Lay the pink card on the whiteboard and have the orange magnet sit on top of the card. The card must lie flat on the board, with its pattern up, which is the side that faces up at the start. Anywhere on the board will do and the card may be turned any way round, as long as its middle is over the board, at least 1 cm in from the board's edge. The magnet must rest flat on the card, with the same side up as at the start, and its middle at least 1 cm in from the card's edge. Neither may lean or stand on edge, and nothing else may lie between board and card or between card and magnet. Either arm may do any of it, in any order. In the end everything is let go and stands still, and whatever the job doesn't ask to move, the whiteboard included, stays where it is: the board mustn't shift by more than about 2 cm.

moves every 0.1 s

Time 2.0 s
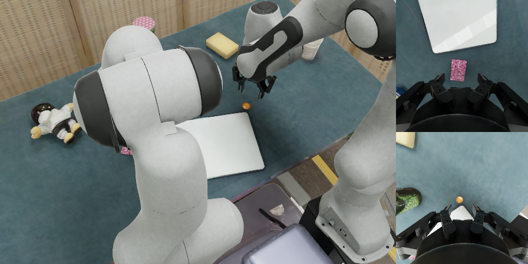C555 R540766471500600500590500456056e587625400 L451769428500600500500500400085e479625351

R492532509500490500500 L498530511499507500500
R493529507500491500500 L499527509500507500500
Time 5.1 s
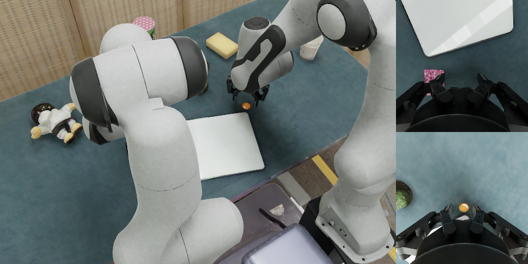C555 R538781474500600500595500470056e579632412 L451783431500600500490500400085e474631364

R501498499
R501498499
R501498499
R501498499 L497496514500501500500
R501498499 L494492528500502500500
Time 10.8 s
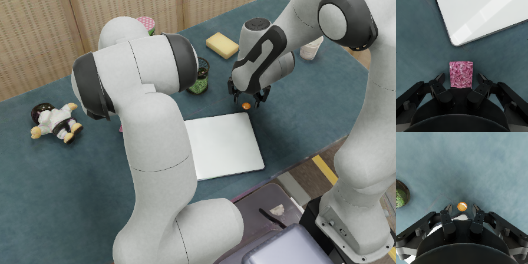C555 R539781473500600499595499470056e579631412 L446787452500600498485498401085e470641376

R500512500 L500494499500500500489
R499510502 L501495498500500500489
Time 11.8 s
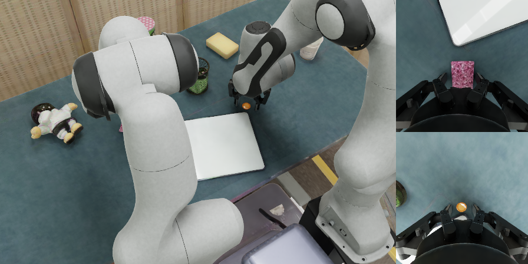C555 R539783472500600500595500470056e579632413 L446786452500600498485498401074e471641376

R498503502 L500497496500500500490
R498501503 L500497496500500500490
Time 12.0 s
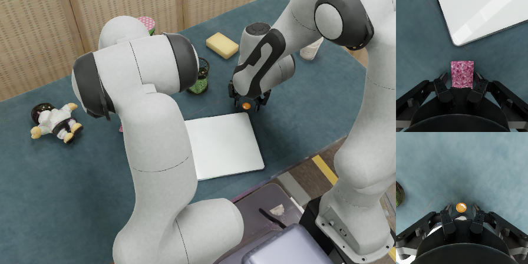C555 R539784472500600500595500470056e578632414 L446786452500600498485498401067e471641376

R498499503 L500498496500500500493
R498499503 L501500496
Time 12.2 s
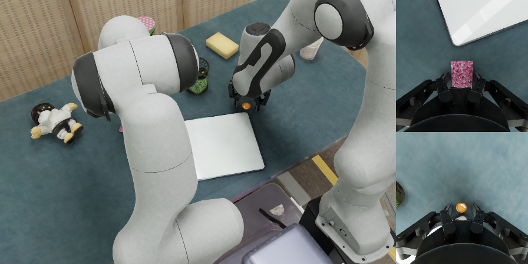C555 R539784472500600500595500470056e578632414 L446785452500600498485498401064e471640375

R498499503 L501500497
R498499503 L501500497
R498499503 L501500497
R498499503 L501500497
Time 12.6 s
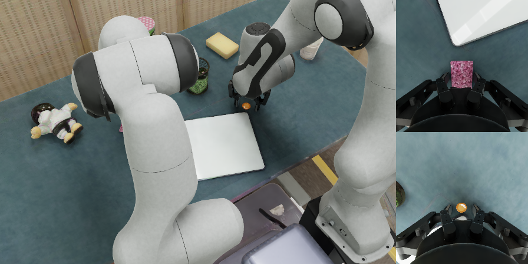C555 R539784472500600500595500470056e578632414 L446785452500600498485498401064e471640375

R498499503 L501500498
R499500502
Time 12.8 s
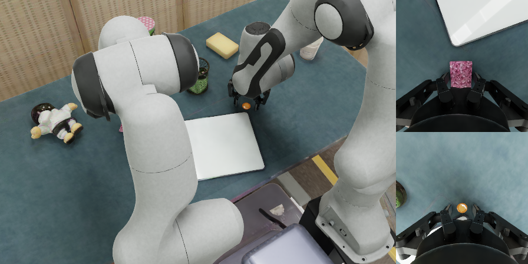C555 R539784473500600500595500470056e578632414 L446785451500600498485498401064e471640375

L500500500500500500460
L500500500500500500460
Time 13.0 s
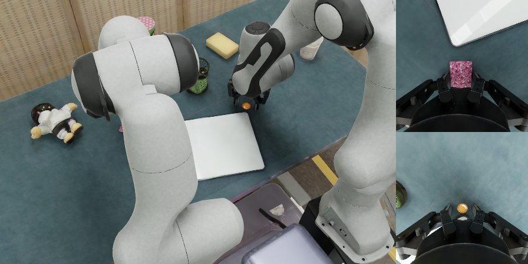C555 R539784473500600500595500470056e578632414 L446785452500600498485498401056e471640375

L500501500500500500460
L500503499500500500460
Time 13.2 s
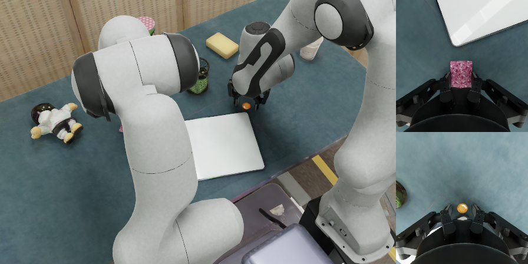C555 R539784473500600500595500470056e578633414 L446785452500600498485498401051e471640375

L500503499500500500460
L500503499500500500460
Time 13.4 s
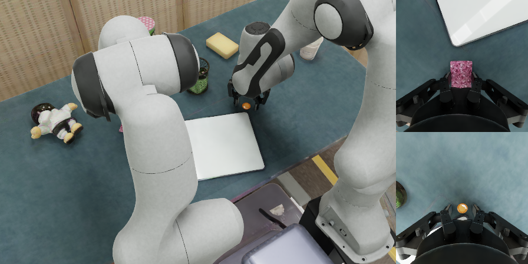C555 R539784473500600500595500470056e578633414 L446785452500600498485498401051e471640375

L500503499
L500503499
L500503499
L500503499
L500498499
L500493499
L500493499
L500489500
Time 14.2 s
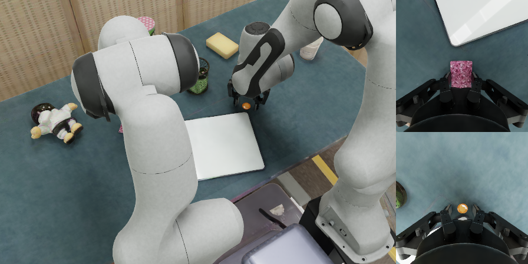C555 R539784473500600500595500470056e578633414 L446785451500600498485498401051e471640374

L501486502
L501483504
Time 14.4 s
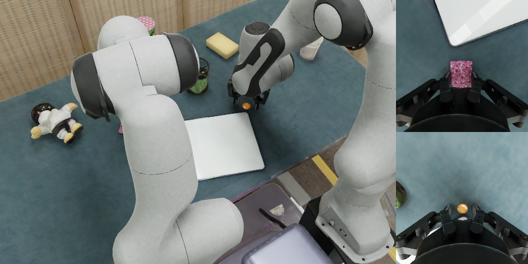C555 R539784473500600500595500470056e578633414 L446784450500600498485498401051e471639374

L501481505
L502481505
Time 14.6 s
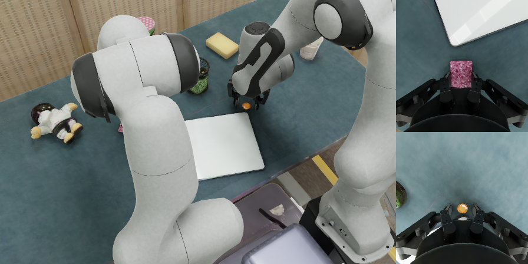C555 R539784473500600500595500470056e578633414 L446783450500600498485498401051e471638373

L502481504
L502485504
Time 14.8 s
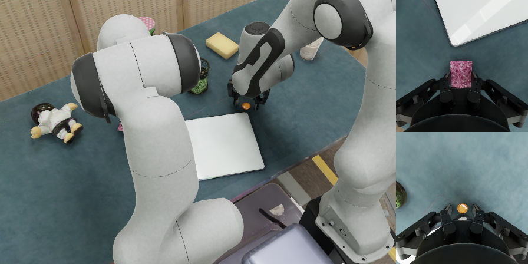C555 R539784473500600500595500470056e578633414 L446781450500600498485498401051e472638372

L502488504
L502490504
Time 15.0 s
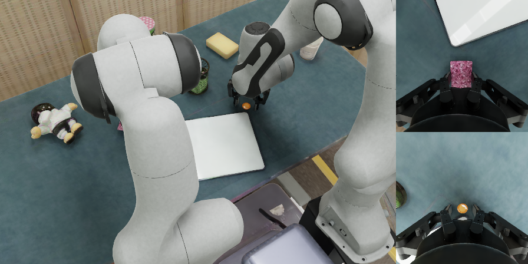C555 R539784473500600500595500470056e578633414 L446780450500600498485498401051e472637372

L502492504
L502492505
L502492505
L502492505
L502492505
L502491505
L502491505
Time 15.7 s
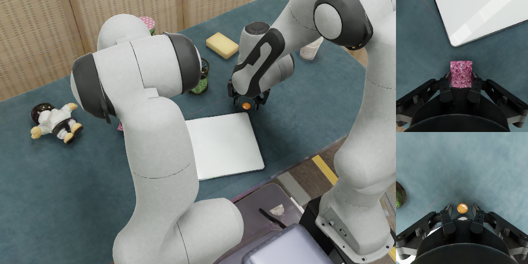C555 R539784473500600500595500470056e578633414 L446780450500600498485498401051e472637372

L502492505
L502493505
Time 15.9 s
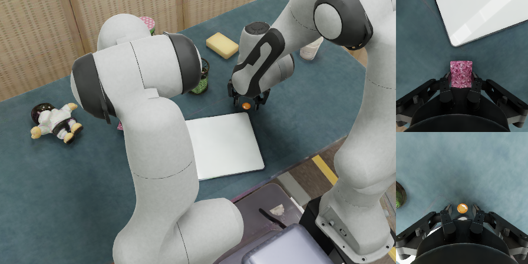C555 R539784473500600500595500470056e578633414 L446780450500600498485498401051e472637371

L502495504
L502495504
L502495504
L502495504
L502495504
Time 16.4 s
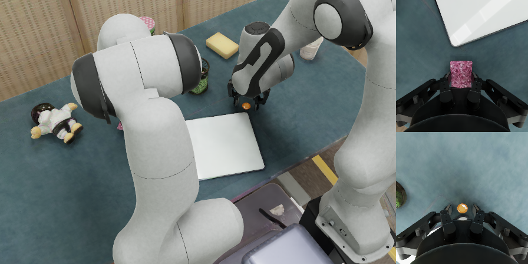C555 R539784473500600500595500470056e578633414 L446779450500600498485498401051e472637371

L502495504
L501496504
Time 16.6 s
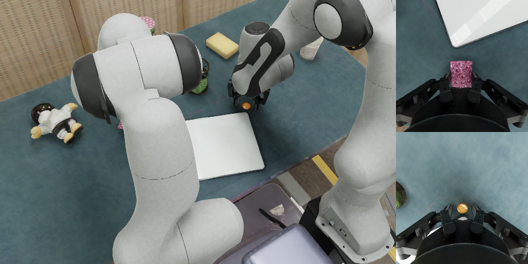C555 R539784473500600500595500470056e578633414 L446779451500600498484498401051e472637371

L500498503
L500500503
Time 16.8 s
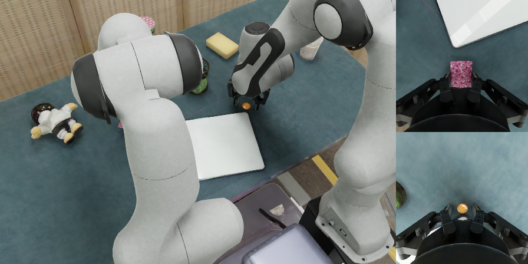C555 R539784473500600500595500470056e578633414 L446778451500600498484498401051e472636370

L499501502
L499501502
L499501502
L499501502
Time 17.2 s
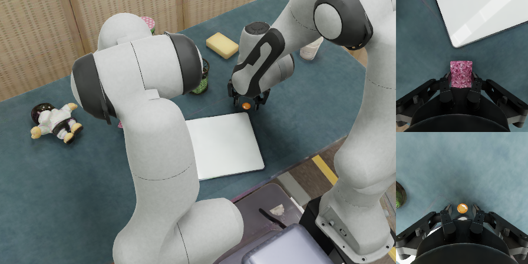C555 R539784473500600500595500470056e578633414 L446778451500600498484498401051e472636370

R500499500500500500460 L514501497
R500500500500500500460 L528501491
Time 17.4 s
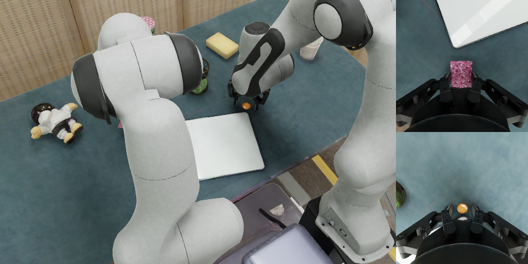C555 R538784473500600500595500470048e578633414 L448778451500600498485498401051e473636370

R500500500500500500460 L540501486
R501501499500500500460 L546500481
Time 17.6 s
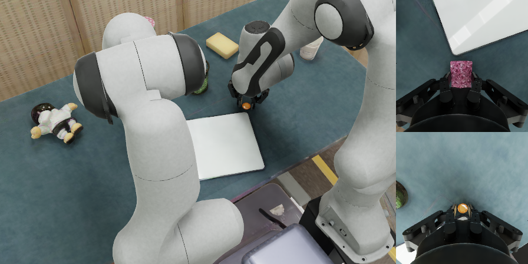C555 R538783473500600500595500470030e578632414 L453779449501600497485497401051e474635370

R500502499500500500467 L548498479
R500503498500500500474 L546497479
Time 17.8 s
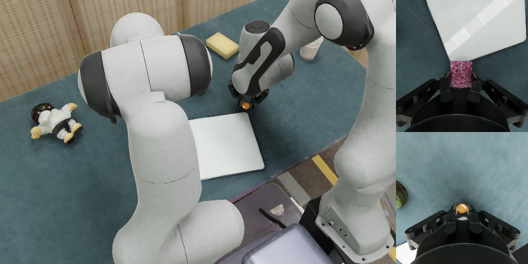C555 R538783473500600500595500470026e578632413 L461779447501600496485496401051e477634368

R500503498500500500474 L545497478503500501490
R500503498500500500474 L544498478503500501490
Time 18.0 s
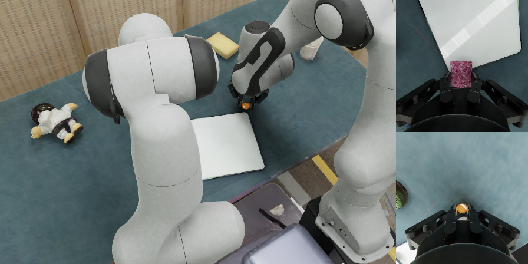C555 R538783473500600500595500470026e578632413 L466778445501600496485496401051e479633367

R500503498 L543498478503500501490
R501503498 L543498478503500501490
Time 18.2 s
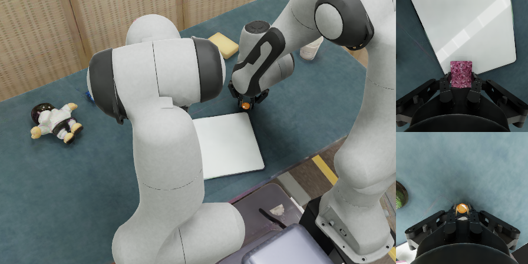C555 R538783473500600500595500470026e578632413 L473778442501600496485497401051e481631365

R500503498 L544498479503500501490
R500503498 L544498480503500501490
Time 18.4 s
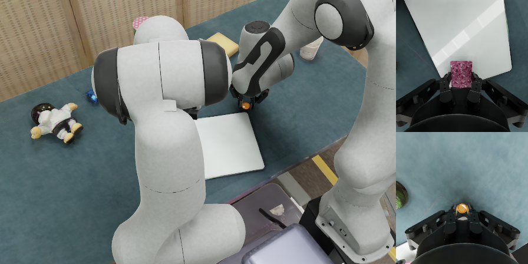C555 R538783473500600500595500470026e578632413 L482778438501600497485497401051e484630363

R500500498 L541500481503500501490
R501498498 L536502483503500501490
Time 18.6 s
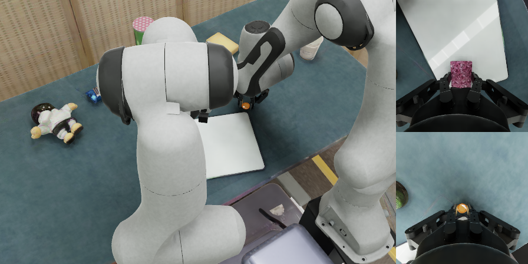C555 R538783473500600500595500470026e578632413 L487778436501600497484497401051e485629362

R501496498 L530504485503500501490
R501494498 L524504488503500501490
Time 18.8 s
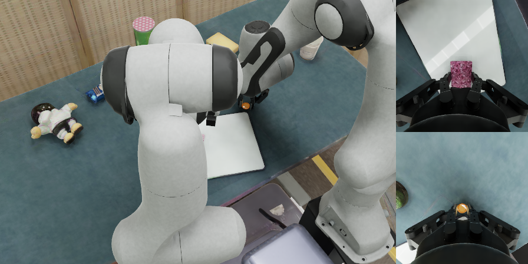C555 R538783473500600500595500470026e578632413 L493779434501600497484497401051e487629361

R500493498 L519504490503499501490
R500493498 L513503493503499501490
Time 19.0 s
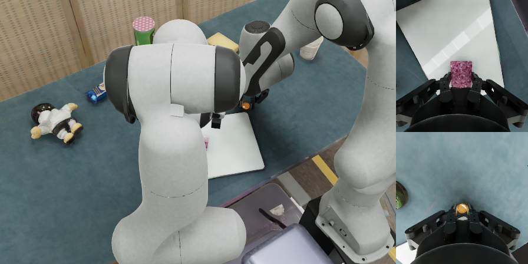C555 R539783473500600500595500470026e578632413 L496779432500600497485497401051e488629361

R500489499 L509505495
R500487499 L505506497
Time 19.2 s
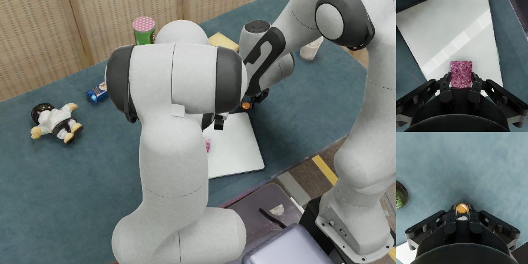C555 R539783473500600500595500470026e579632413 L497780431500600498485498401051e489629361

R500485499 L504508498
R500484499 L503510498
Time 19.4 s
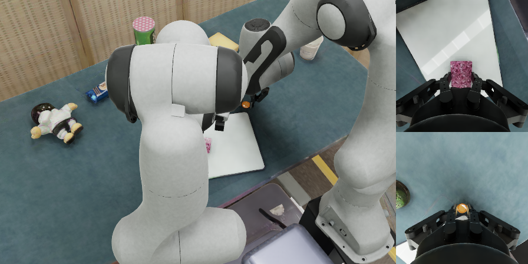C555 R538781473500600500595500470026e579631412 L498780431500600498485498401051e489629361

R501484498 L503513499
R501484498 L503514499
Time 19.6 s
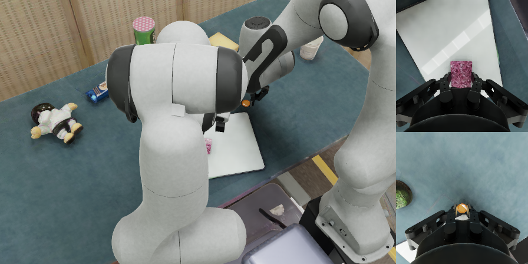C555 R538780474500600500595500470026e580631411 L498781431500600498485498401051e489629361

R501487497 L503513500
R501491497 L502511501
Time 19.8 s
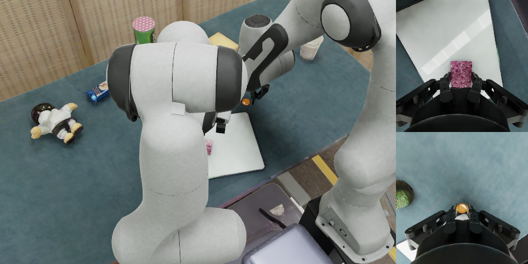C555 R538778474500600500595500470026e580630410 L499782430500600498485498401051e489629362

R501493497 L501508502
R502495496 L500507502
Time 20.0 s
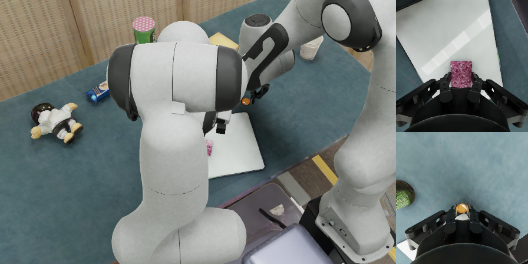C555 R538778474500600500595500470026e580630410 L499782430500600498485498401051e489629362

R502496496 L500506502
R502496496 L500506502
R502496496 L500506502
R502496496 L500506502
R502496496 L500506502
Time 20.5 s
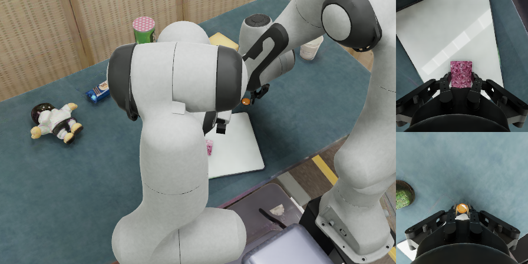C555 R538778474500600500595500470026e581630410 L499782431500600499485499401051e489629362

R502496496 L499506501
R501496497 L499505500
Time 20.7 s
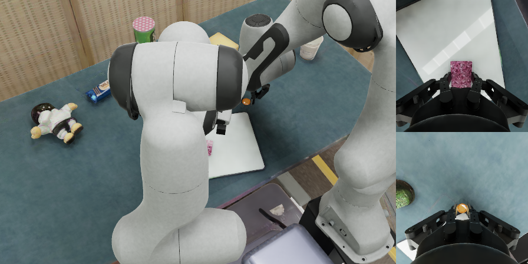C555 R538778473500600500595500470026e581630410 L499783431500600499485499401051e489630363

R501497498 L499503500
R500498499
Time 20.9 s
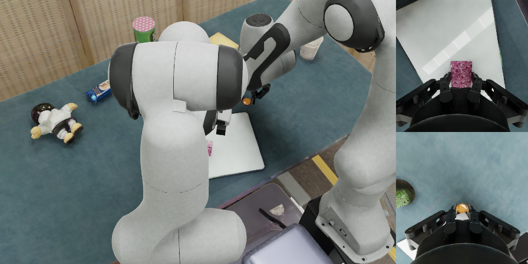C555 R539777473500600500595500470026e581629409 L499783431500600500485499401051e489630363

hold
hold
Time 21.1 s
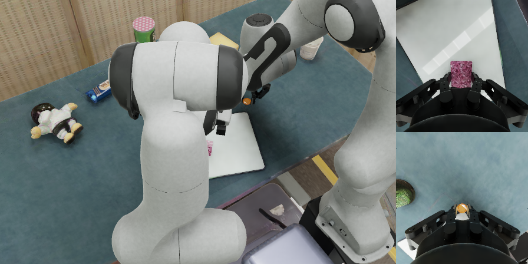C555 R539777473500600500595500470026e581629409 L499783431500600500485500401051e489630363

hold
hold
L499501500500500499525
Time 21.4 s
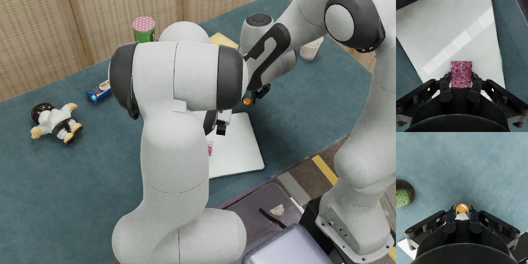C555 R539777473500600500595500470026e581629409 L499783431500600500485500401051e489630363

L499501500500500499525
L499501500500500499525
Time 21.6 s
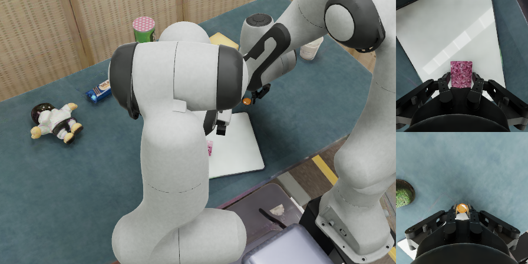C555 R539777473500600500595500470026e581629409 L499783431500600500485500401061e489630364

L499501500500500500518
L499500500500500500510
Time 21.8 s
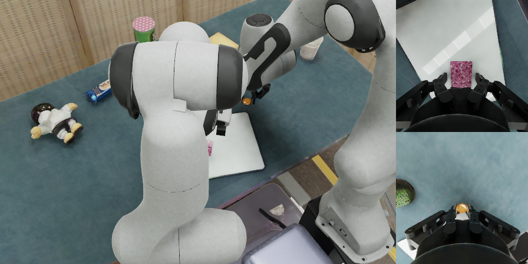C555 R539777473500600500595500470026e581629409 L499784431500600500485500401075e489630364

hold
hold
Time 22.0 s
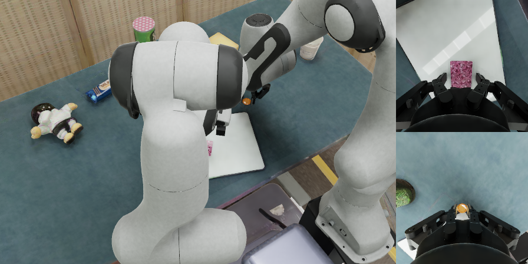C555 R539777473500600500595500470026e581629409 L499784431500600500485500401076e489630364

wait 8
L495485497
L490471494
L485458490
